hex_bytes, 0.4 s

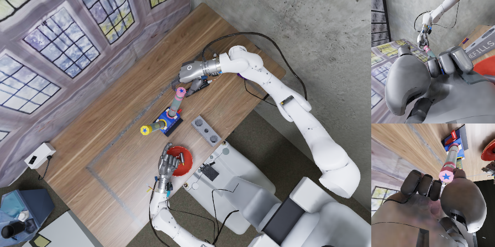R -15 846 301, -27 92 -29, 90 13 -42, 39, tips -51 -137 237, -48 -189 237, -17 -140 135, 2 -140 134, 18 -144 125. L -67 915 29, 47 -70 53, 18 67 72, 64, tips -69 128 230, -67 204 229, -28 144 137, -6 147 132, 11 152 128. Camera 1123, 0 98 17, 100 0 0

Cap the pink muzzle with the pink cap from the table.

7FA7FD86F800800800FFF8008008008008008008008008008008008008008008008008008008008008004FB800800800800800800800800800800800800800800800
